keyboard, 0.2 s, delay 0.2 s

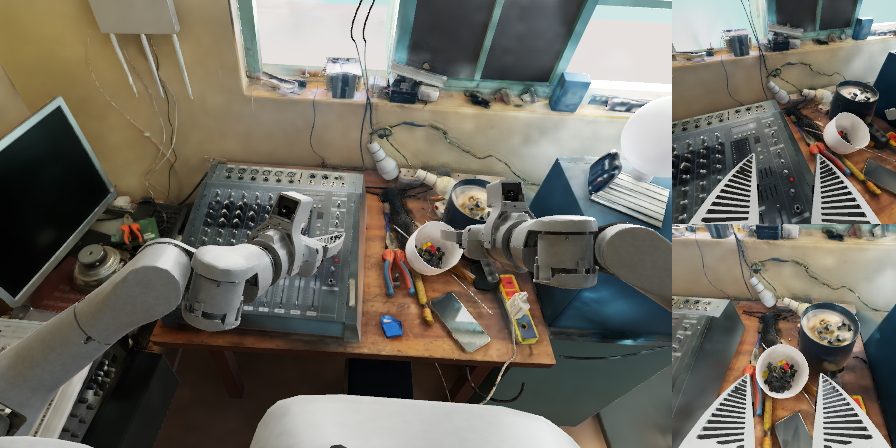R 282 639 548, -3 73 69, 100 0 5, 79. L -8 608 519, 35 57 74, 90 1 -43, 69. Camera 888, 2 75 66, 100 -3 0

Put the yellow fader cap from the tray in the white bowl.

esc
